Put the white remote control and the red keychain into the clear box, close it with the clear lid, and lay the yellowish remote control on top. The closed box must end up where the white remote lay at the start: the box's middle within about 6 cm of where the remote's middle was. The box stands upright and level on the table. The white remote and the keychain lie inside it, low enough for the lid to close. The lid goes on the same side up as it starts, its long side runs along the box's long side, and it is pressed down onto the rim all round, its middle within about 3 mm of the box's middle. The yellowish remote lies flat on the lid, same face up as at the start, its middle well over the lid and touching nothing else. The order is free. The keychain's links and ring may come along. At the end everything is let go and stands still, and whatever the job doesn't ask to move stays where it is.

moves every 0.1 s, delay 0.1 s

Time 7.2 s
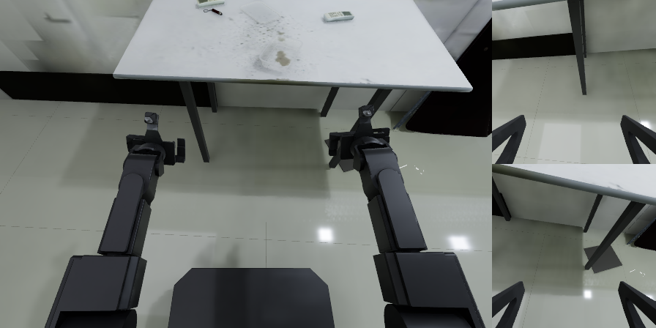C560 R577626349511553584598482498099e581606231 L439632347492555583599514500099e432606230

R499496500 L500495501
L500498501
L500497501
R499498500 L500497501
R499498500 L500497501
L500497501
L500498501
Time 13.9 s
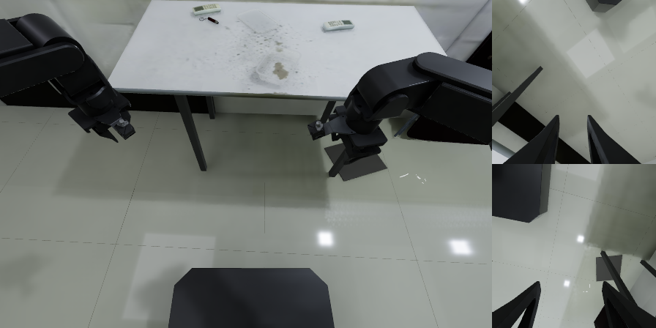C560 R558609321500600500480500598065e622548284 L427610331499600500436499423029e390530281

B521495500
B521495500
B521495500
B520495500
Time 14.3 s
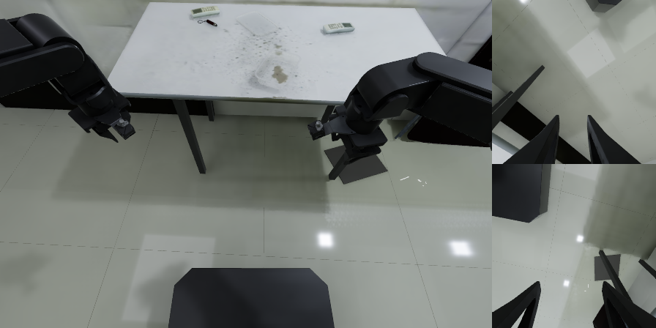C560 R555609321500600500481500598065e619548283 L424610332499600500436499423029e387530282

B520495500
B520496500
B520496500
B520496500
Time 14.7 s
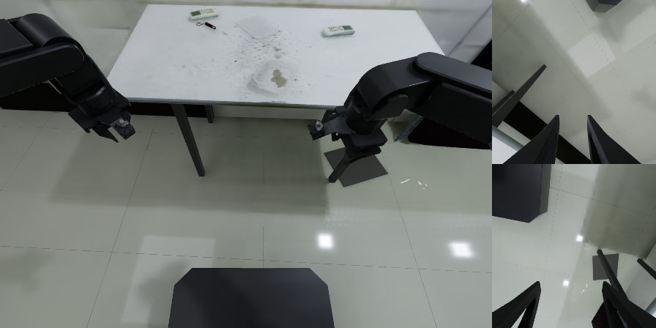C560 R556609321500600500480500598065e621547284 L425610330499600500437499423029e388530280

B520495500
B520495500
B520495500
B520495500
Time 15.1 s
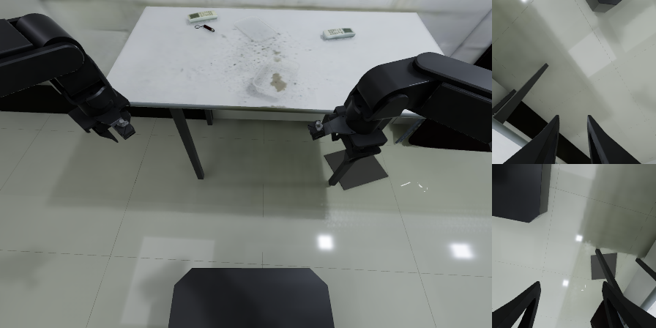C560 R555606317500600500481500598065e619544279 L424606328499600500436499423029e387527278

B520495500
B520495500
B520495500
B520495499
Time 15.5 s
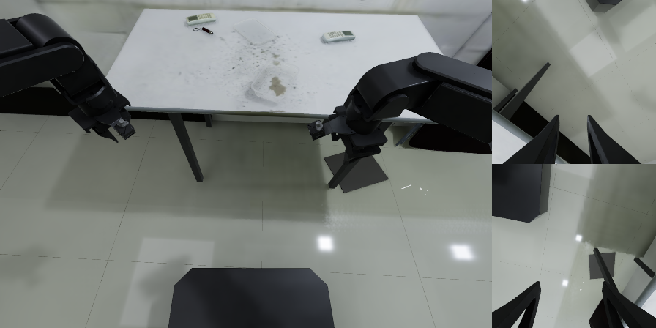C560 R555608321500600500481500598065e619547283 L424609332499600500436499423029e387529282

B520495500
B520495500
B520495500
B520495500
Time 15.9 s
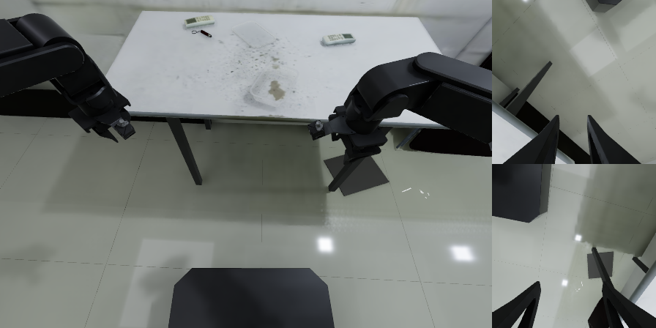C560 R555609320500600500481500598065e619547282 L424609331499600500435499424029e386530282

B520495500
B520495500
B520495500
B520495500
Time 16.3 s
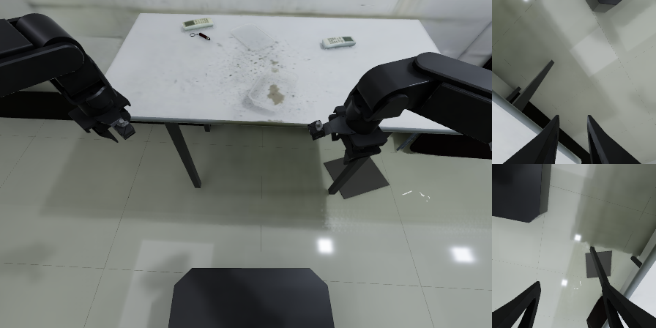C560 R556605322500600500480500598065e621543285 L425605332499600500436499423029e388526282

B521495500
B521495500
B521495500
B520496500
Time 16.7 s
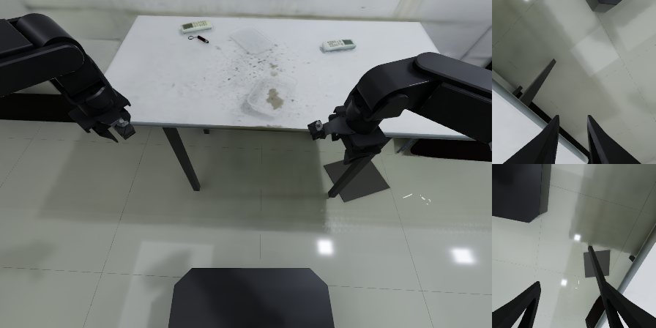C560 R556610320500600500480500598065e620548282 L425611330499600500436499423029e388531280

B520496500
B520496500
B520495500
B520495500
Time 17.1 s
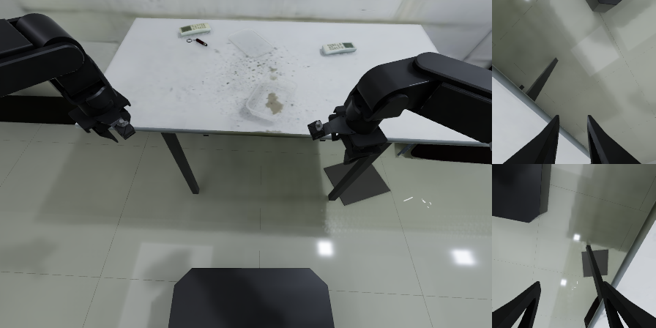C560 R556608322500600500481500598065e620546284 L425608333499600500436499423029e387529283

B520495500
B520495500
B520495500
B520495500
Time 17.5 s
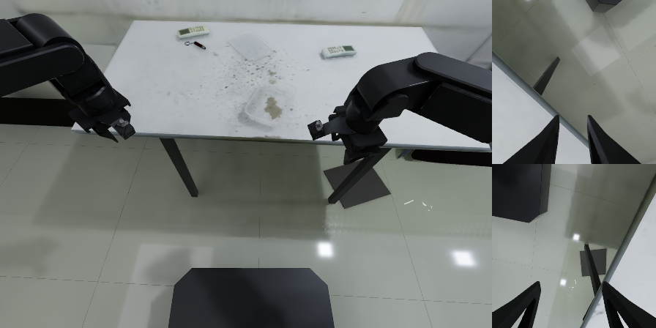C559 R554607324500600500480500598065e619545286 L423607334499600500436499423029e386528284

B520495500
B520495500
B520495500
B520495500
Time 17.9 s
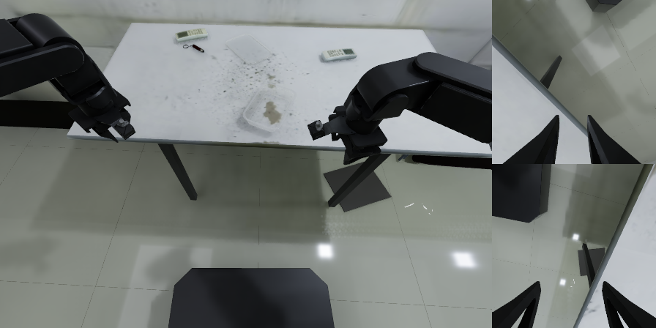C560 R562606320500600500480500598065e626545282 L431607329499600500437499423029e394527279

B520495500
B520495500
B520495500
B520495500
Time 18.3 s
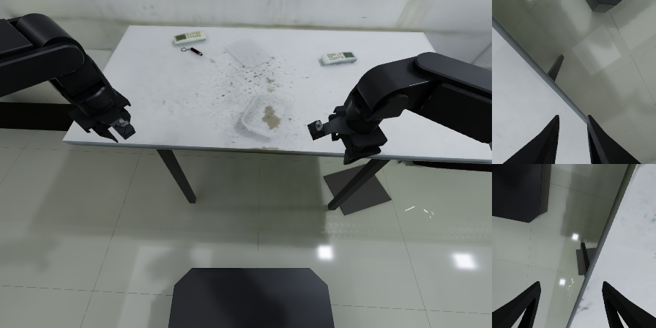C559 R556607323500600500481500598065e620545285 L425607334499600500436499423029e387528284

B520495500
B520495500
B520495500
B520495500
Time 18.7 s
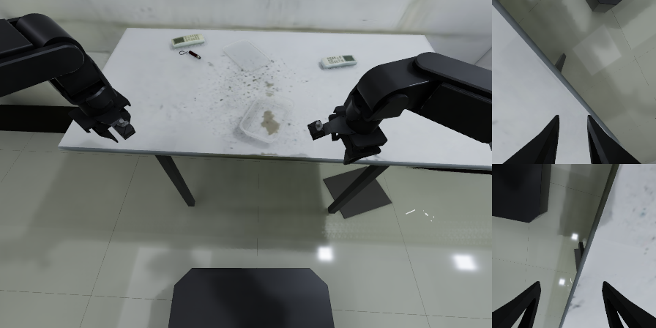C560 R557606322500600500480500598065e621544285 L426607332499600500436499423029e389527283

B521496500
B521496500
B521496500
B520495500
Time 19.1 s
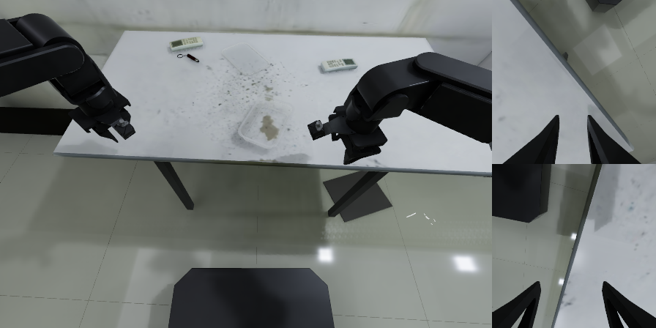C560 R557609325500600500480500598065e621548287 L426610335499600500436499423029e389530285

B520495500
B520495500
B520495500
B520495500
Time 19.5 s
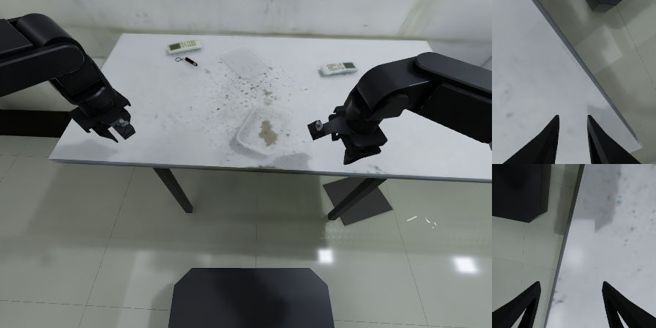C559 R556606323500600500481500598065e620544284 L425606333499600500436499424029e387527284

B520495500
B520495500
B520495500
B520495500
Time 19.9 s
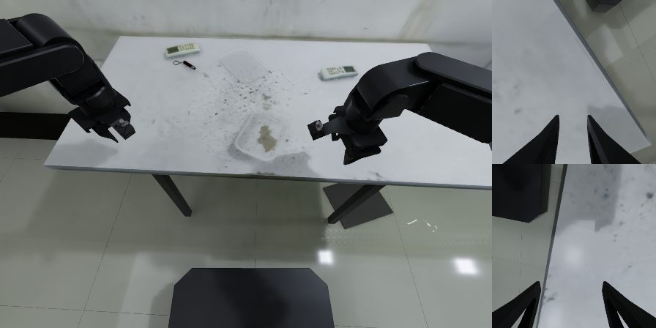C560 R555609322500600500481500598065e619547284 L424609332499600500436499423029e387530283

B520495500
B520495500
B520495500
B520495500
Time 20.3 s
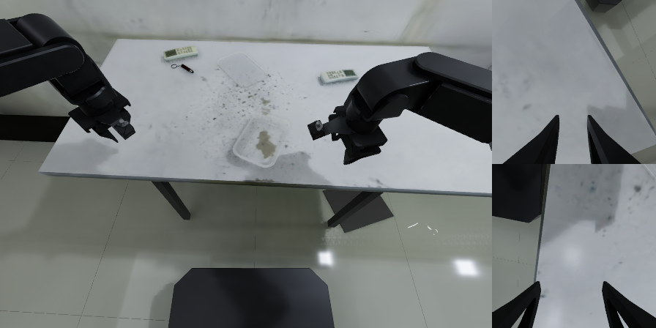C560 R557607320500600500480500598065e621545283 L425607330499600500436499423029e388528280

B520495500
B520495500
B520495500
B520495500
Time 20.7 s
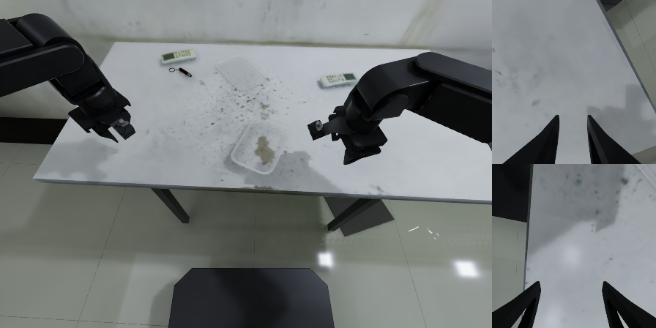C560 R557605320500600500482500598065e620544281 L426606333499600500435499424029e388526284

B520496500
B520496500
B520496500
B520495500
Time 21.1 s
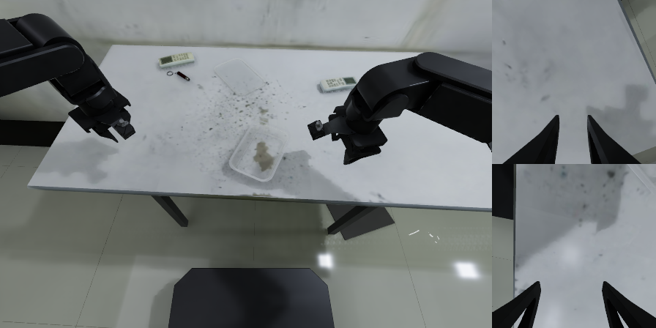C560 R554608322500600500480500598065e619546285 L423608332499600500436499423029e386529282

B521495500
B521495500
B521495500
B520495500
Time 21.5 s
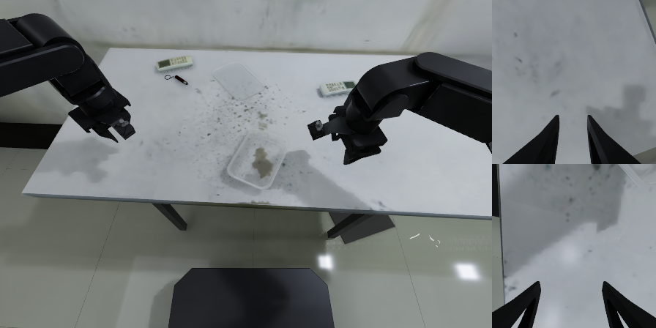C559 R557605322500600500481500598065e621543284 L426605333499600500435499424029e389526284

B520495500
B520495500
B520495500
B520495500
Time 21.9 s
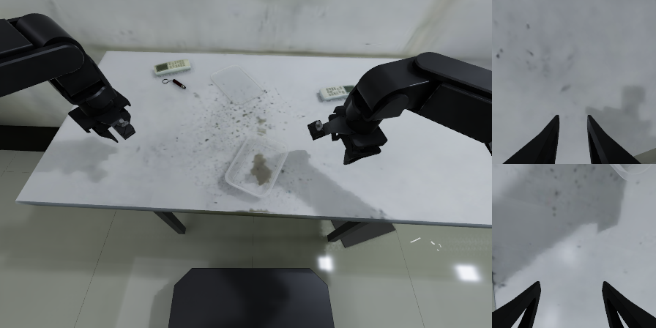C560 R555607321500600500481500598065e619546283 L424608331499600500436499423029e387528282

B520495500
B520495500
B520495500
B520495500
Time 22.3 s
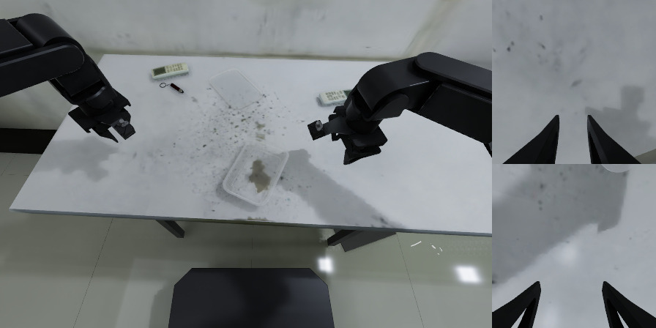C560 R556606322500600500481500598065e620544284 L425606333499600500435499424029e387527284

B520495500
B520495500
B520495500
B520495500
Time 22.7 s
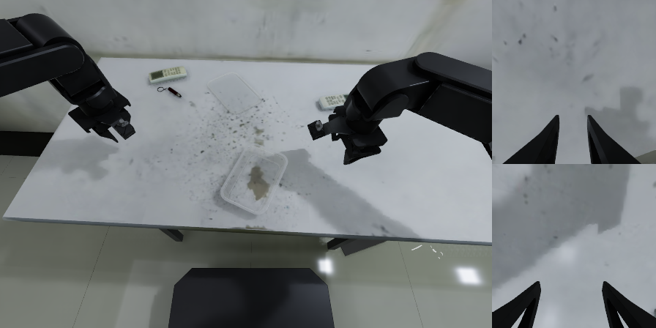C560 R556609321500600500480500598065e621547283 L425610331499600500436499423029e388530281

B520495500
B520496500
B520496500
B520496500
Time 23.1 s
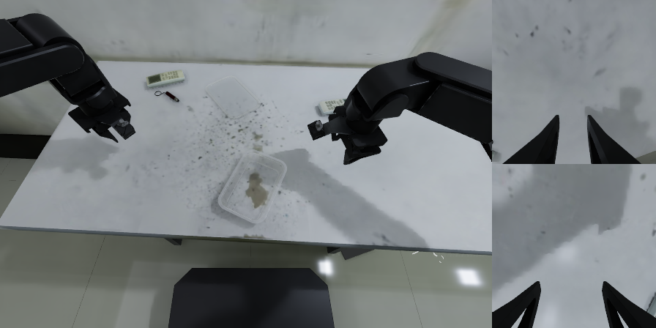C560 R559605320500600500481500598065e623544282 L428606331499600500436499423029e390526281

B520495500
B520495500
B520495500
B521495500
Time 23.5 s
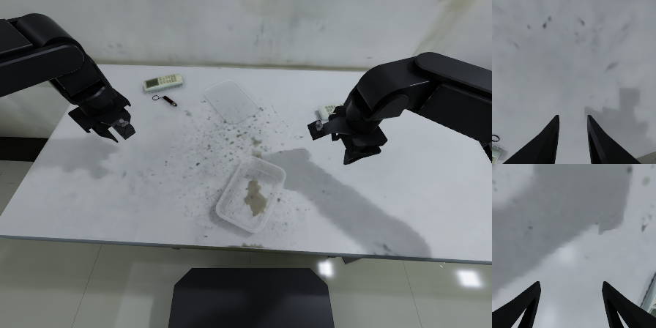C559 R557606323500600500480500598065e621544285 L425606333499600500436499423029e388527284

B521495500
B521495500
B520495500
B520495500
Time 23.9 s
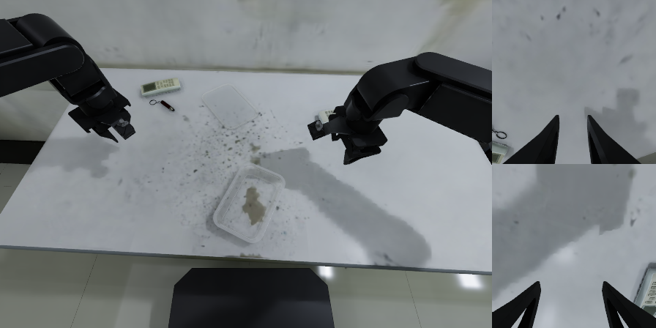C561 R552610321500600500481500598065e616548283 L421610332499600500435499424029e384531283

B520495500
B520495500
B520495500
B520495500
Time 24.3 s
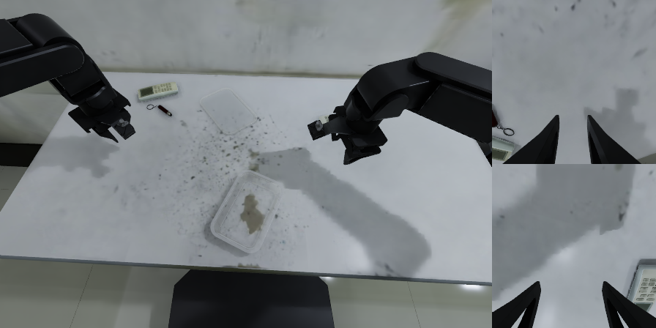C560 R558605323500600500480500598065e622544285 L427606333499600500436499423029e390526284

B520495500
B520495500
B520495500
B520495500
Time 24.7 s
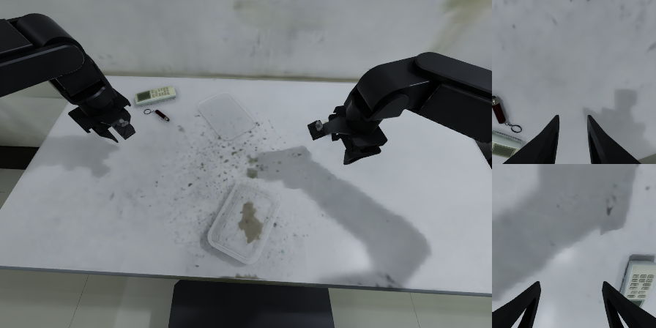C560 R558607321500600500482500598065e621545282 L427608333499600500435499424029e389528284

B520495500
B520495500
B520496500
B520496500
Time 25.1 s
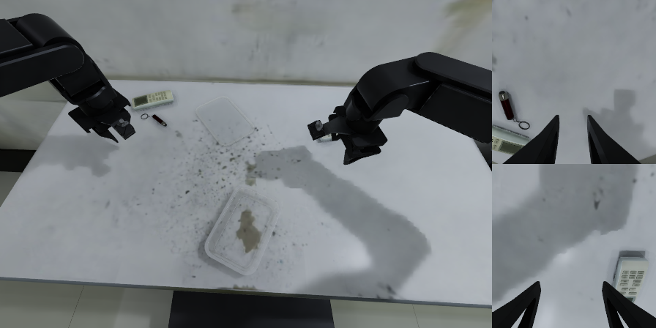C560 R556607325500600500481500598065e619545286 L424607336499600500435499424029e387528286

B520496500
B520495500
B520495500
B520495500
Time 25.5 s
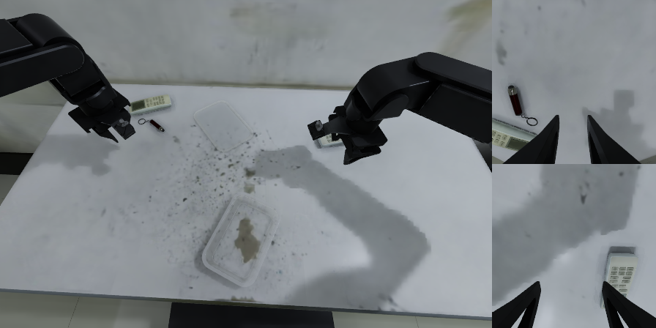C560 R554605320500600500481500598065e618543281 L423605331499600500435499424029e385526282

B520495500
B520495500
B520495500
B521495500
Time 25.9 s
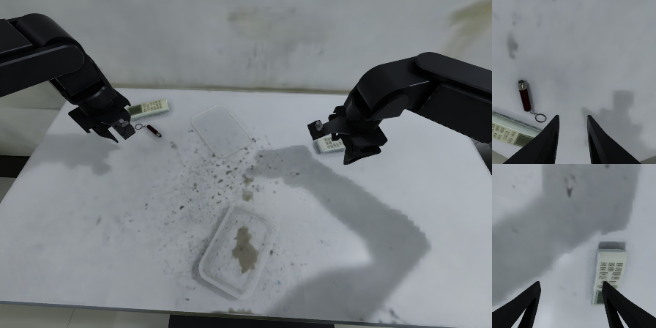C559 R555605322500600500482500598065e619543283 L424606333499600500435499424029e386526284

B521495500
B521495500
B520495500
B520495500
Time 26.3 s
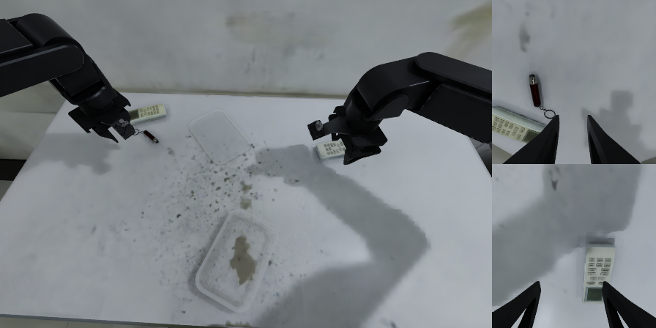C560 R556606324500600500479500598065e620544287 L424606332499600500437499422029e388527282

B520495500
B520495500
B520495500
B520495500
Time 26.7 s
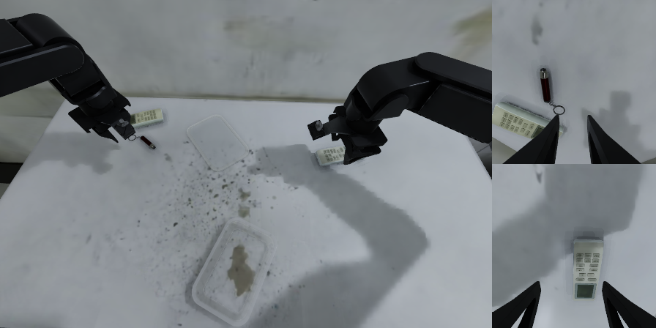C559 R557606321500600500481500598065e621544282 L426606332499600500435499424029e388527283

B520495500
B520495500
B520495500
B520496500
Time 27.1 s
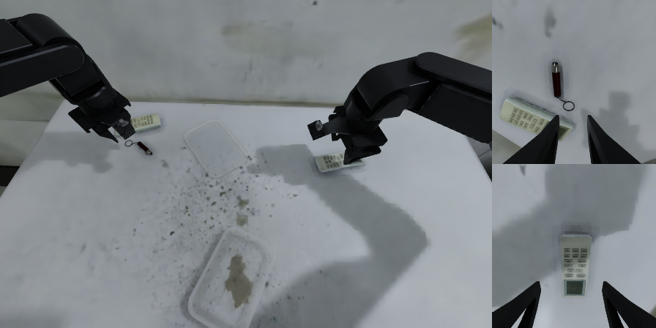C560 R559608319500600500481500598065e623546281 L428608330499600500435499424029e390529281

B520496500
B520496500
B520495500
B515496500
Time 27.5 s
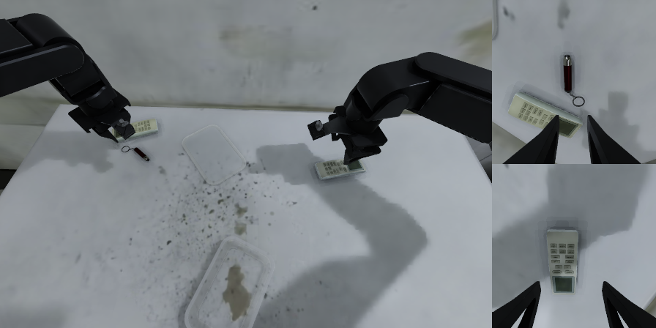C560 R556606322500600500481500598065e620544283 L425607333499600500435499424029e388527283

B511497500
B506498500
hold
hold
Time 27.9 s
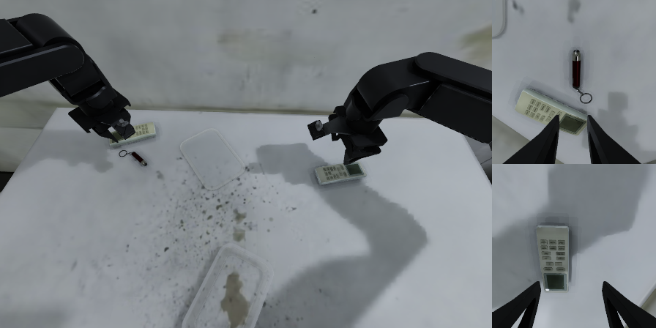C560 R555610320500600500481500598065e619549282 L424611332499600500435499424029e386531282

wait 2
R502502497 L503503497
R504505494 L506506494
R510513488 L513513486
R512520480499501499500e510492492 L517521478
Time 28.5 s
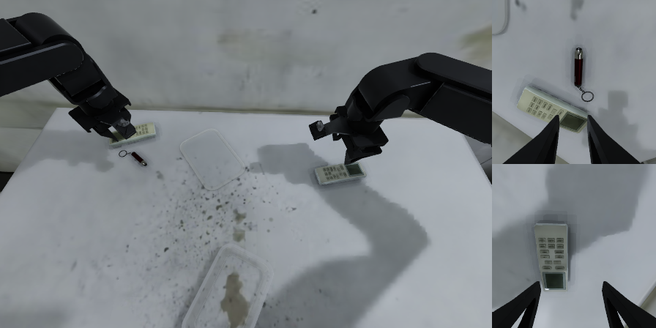C560 R556611320501600501482499598065e619548281 L424611332498600502436500423029e386532282

R508515482e507487497 L515516483e500504499
R508512489499497497500 L513515490e503496504
R501510500 L502513498502501502500
R500510498 L504513497
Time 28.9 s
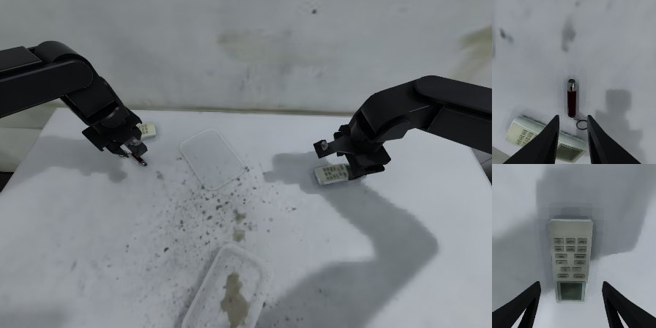C560 R560619315501600499482501598065e622547279 L429618326499600501436500423029e386536281

R500512496 L504515494
R500515497e497501503 L504516496e505498506
R500515498e497500503 L502515497e506496508
R503512499 L497511497
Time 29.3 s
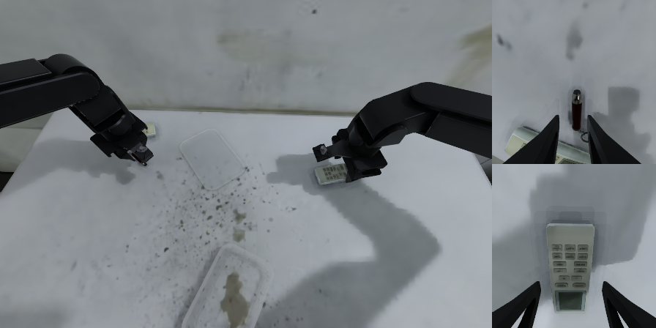C560 R560623314500600499482501598065e622548279 L430623324500600501435501424029e387537282

R500507503 L498506504
R498505502 L500505503
R497506502 L500508501
R497509501 L499510501
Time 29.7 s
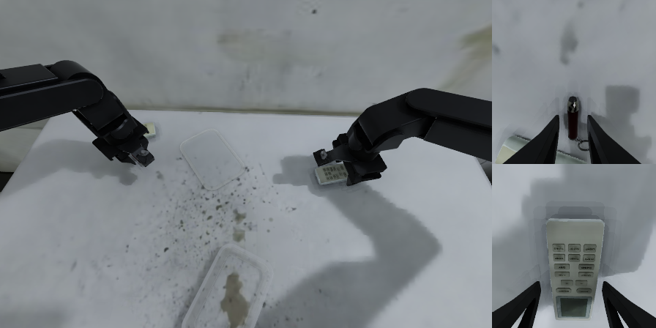C560 R561625314502600499482501598065e621548279 L430625325501600501435501424029e388537283

R496510500 L498510500
R496508498 L498507499e504498505
R496505498 L498506498e503497504
R496504498 L498503498
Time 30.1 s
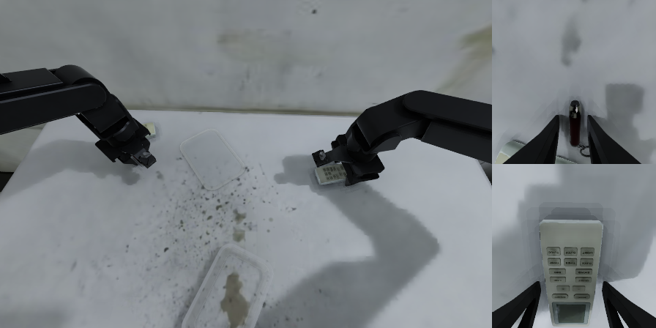C560 R561626314502600500482501598065e621549279 L430627325500600501435501424029e388537284

R496504498 L500501501
R497503498
hold
hold
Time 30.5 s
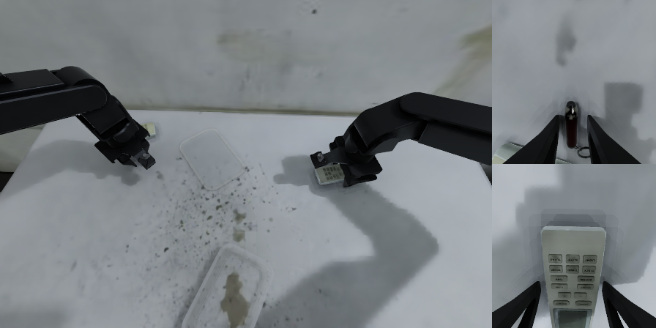C560 R560627314501600499482501598065e620550280 L430628324500600501435500424029e389537284

hold
hold
R500500500500500500460 L500500500500500500471
R500499500500501500460 L500500500500500500471
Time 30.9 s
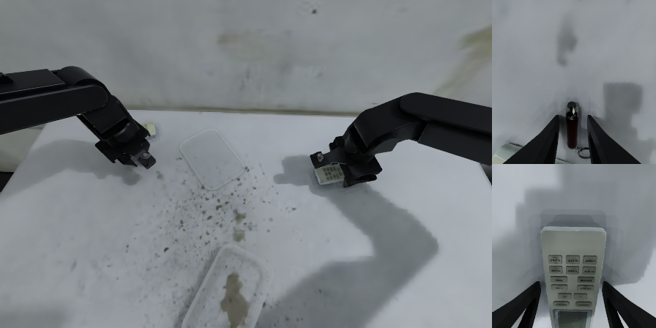C560 R560627314502600499482501598058e620550280 L430628324499600500435500424022e389537284

R500499500500501500460 L501500501500500500484
R500499499500500501460 L501500500500500500489
R499499499500500501460 L501500500500500500489
R500500499500500500460 L500500500500500500489
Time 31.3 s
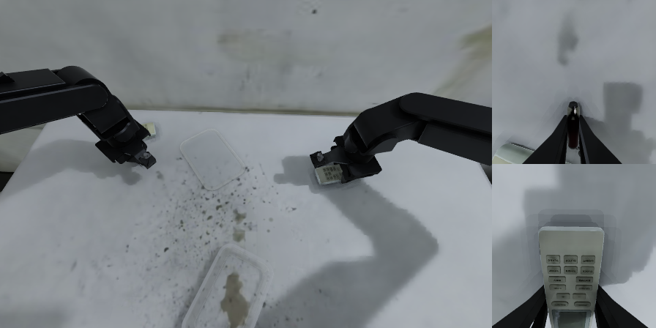C560 R560628314501600499482501598043e620550280 L430628325499600501435500424011e389537284

R501492499 L500493500
R500485499 L500486500
R499469500 L500471500
R499455503502498501490 L501456502
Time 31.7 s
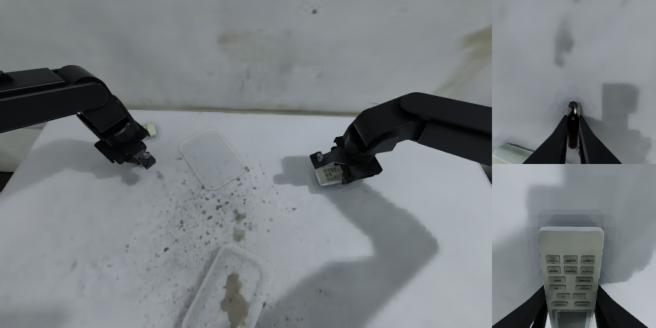C560 R560626312502600496483504598043e621549280 L430626324499600498436498423011e389535284

R505456509504491501490 L507458495503506499490
R509468507503484501490 L512469484502512499490e492475494
R512482505502478500490e503480503 L524484464500521499490e496481497
R516488508503474500490e503486502 L530491452500527500490
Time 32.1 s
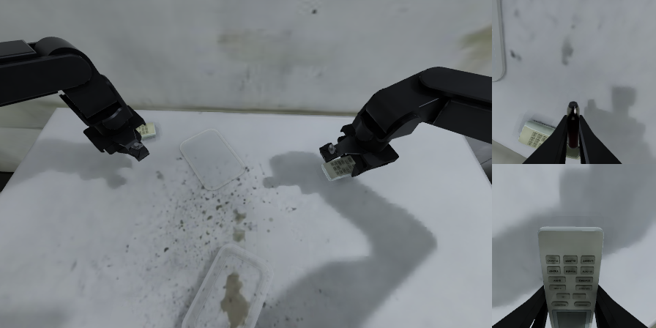C560 R560615312500600497465503594043e622543280 L434614321499600500429499430011e387529283

R519489509503473500490 L534496444501531500490
R518491509502474500490 L536498440500532499490
R513493506501475501490 L538498439499532499490
R508497502500474502490e503467506 L540498439498532499490e522500523
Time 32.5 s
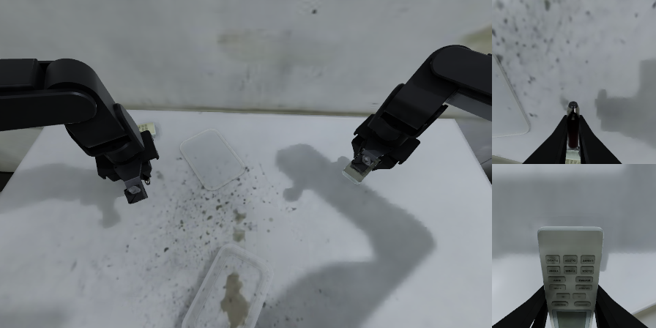C560 R570613315503600499431503572043e623541280 L446612303499600502408500462011e389527285

R504488497501467502490e500436515 L542498440499533499490e531502530
R513481498503465499490 L537495441499533500490
R524488496501469496490 L539494443499532498490
R521495493499471497490 L538496440498532498490
